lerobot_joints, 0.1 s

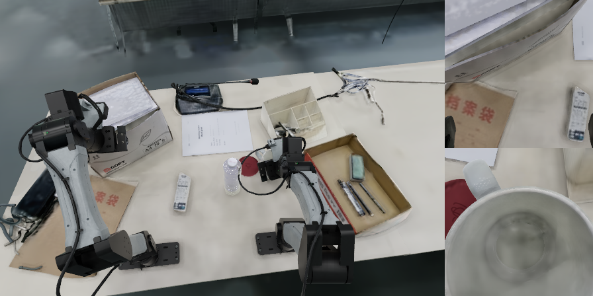R joints -6 61 32 -31 -9 -15, 256 -229 78, 50 11 -86, 20 -98 -1, 98. L joints 14 77 99 -85 6 12, 272 281 314, 47 1 -88, 1 -100 0, 98. Camera -136 -23 942, 49 -3 -87, -10 -100 -2
{"right_j1.pos": -5.6, "right_j2.pos": 61.3, "right_j3.pos": 31.7, "right_j4.pos": -30.7, "right_j5.pos": -8.9, "right_j6.pos": -14.7, "right_grip.pos": 100, "left_j1.pos": 13.9, "left_j2.pos": 77.2, "left_j3.pos": 99.2, "left_j4.pos": -85.0, "left_j5.pos": 6.0, "left_j6.pos": 12.3, "left_grip.pos": 100}

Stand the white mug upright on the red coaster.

{"right_j1.pos": -4.8, "right_j2.pos": 63.8, "right_j3.pos": 32.9, "right_j4.pos": -29.5, "right_j5.pos": -7.0, "right_j6.pos": -12.5, "right_grip.pos": 100, "left_j1.pos": 13.9, "left_j2.pos": 77.2, "left_j3.pos": 99.2, "left_j4.pos": -85.0, "left_j5.pos": 6.0, "left_j6.pos": 12.3, "left_grip.pos": 100}
